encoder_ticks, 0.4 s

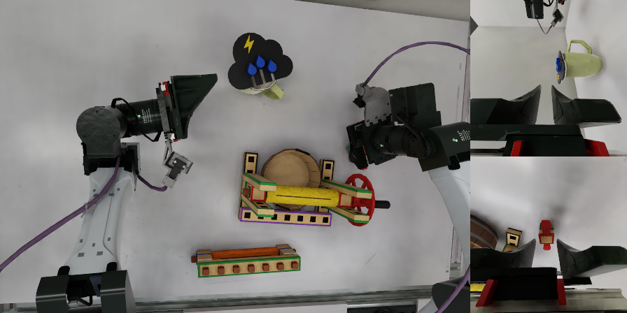R joints 13 138 122 -71 -1 -9, 435 -208 38, 4 3 -100, 37 -93 -1, 48. L joints 1 133 81 60 81 83, 543 168 166, 21 -98 0, 1 0 -100, 22. Camera 449 208 702, -5 -17 -98, 4 -99 16
2195,3618,3438,1241,2035,1949,48,2065,3560,2972,2729,2967,2995,22

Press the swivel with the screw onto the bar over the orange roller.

2197,3620,3405,1294,2034,1941,48,2065,3560,2972,2729,2967,2995,22
